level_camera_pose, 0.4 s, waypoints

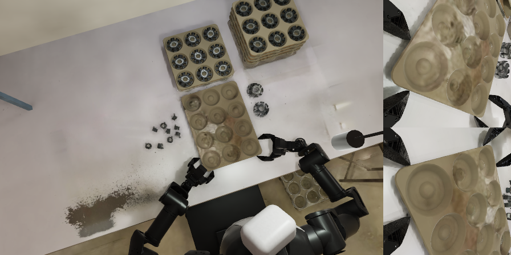R 366 1452 167, -70 71 7, 10 0 99, 92. L 85 1445 74, 49 70 52, 73 -1 -68, 92. Camera 1464, 0 98 19, 100 0 0
R592863292430571507510500599092 L521861269549570552573499432092

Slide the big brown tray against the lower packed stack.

R590862294429570507510500600092 L520862271549570552573500432092
